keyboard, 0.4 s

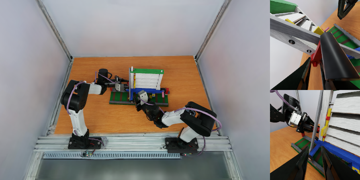R 12 807 444, -52 20 83, 85 -1 53, 31. L -50 819 559, 96 20 18, -3 74 -67, 22. Camera 944, 0 85 52, 100 0 0

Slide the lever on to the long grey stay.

L> a8 f1 w2 i1 x12
